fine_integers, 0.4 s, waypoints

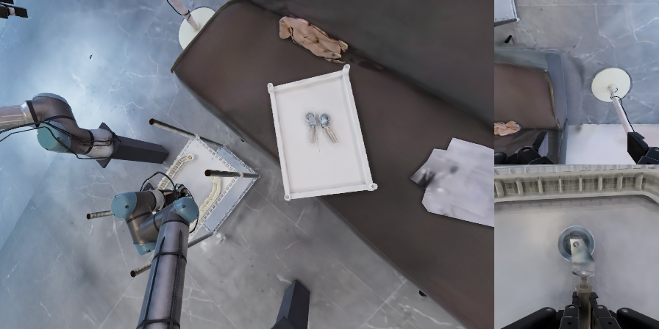R 113 76 71, 4 -2 -100, 100 -6 4, 11. L 372 637 522, 47 0 -88, -2 100 -1, 88. Camera 515 -282 875, -15 28 -95, 62 -72 -31
11313,7601,7090,22565,21283,172,1147,37152,63670,52223,-292,26503,-68,8753

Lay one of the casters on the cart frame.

11259,7522,5885,22653,21353,56,20,37153,63675,52223,-293,26503,-65,8760
